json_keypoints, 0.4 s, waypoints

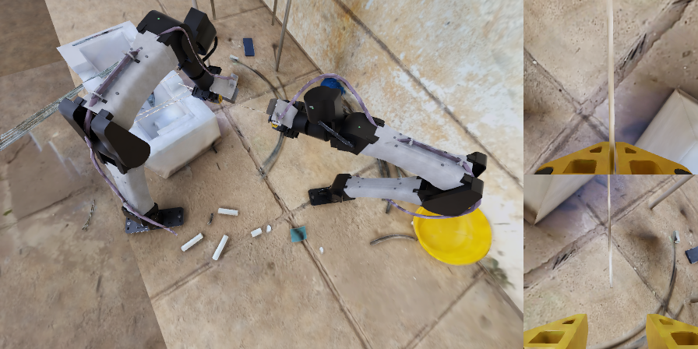R 246 -115 256, 68 50 -53, 72 -38 57, 32. L 358 61 221, 13 -34 -93, -85 44 -27, 1. Camera -82 24 702, 29 -13 -95, -15 -98 9
{"right": {"points": [163.8, -175.7, 319.3, 227.0, -105.5, 240.8, 264.7, -125.3, 270.6]}, "left": {"points": [342.8, 101.6, 333.0, 348.8, 66.0, 218.0, 367.1, 56.5, 223.9]}}

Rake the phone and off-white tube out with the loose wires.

{"right": {"points": [163.9, -175.0, 319.7, 227.0, -104.9, 241.1, 264.8, -124.7, 271.2]}, "left": {"points": [340.7, 102.3, 341.3, 348.8, 63.5, 227.5, 365.7, 54.6, 233.5]}}
